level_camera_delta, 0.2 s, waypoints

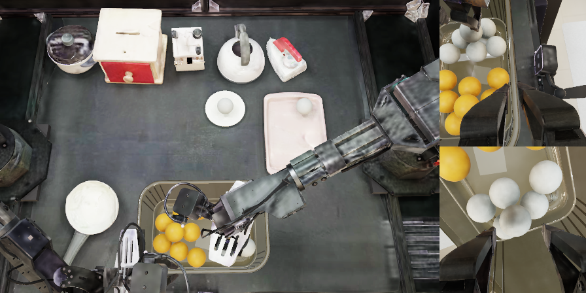R 42 782 113, 3 100 0, 34 -1 94, 48. L -77 741 34, 70 71 8, 2 9 -100, 7. Camera 867, 1 93 35, 100 -1 0

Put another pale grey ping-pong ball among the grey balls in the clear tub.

R506442524502475499501 L500500500500500500493
